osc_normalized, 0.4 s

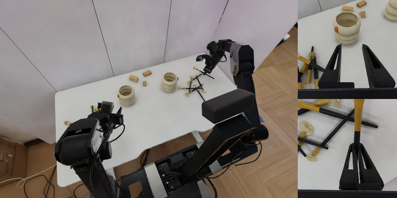R 471 -432 56, 13 9 -99, 56 -83 0, 7. L 345 208 182, 80 -47 -37, -50 -87 1, 36. Camera -44 193 802, 51 -21 -83, -37 -93 0

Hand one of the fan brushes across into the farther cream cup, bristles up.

[-0.127, 0.298, 0.089, 0.166, -0.074, -0.128, 1.00, 0.045, -0.329, -0.020, -0.145, 0.205, -0.229, 0.27]
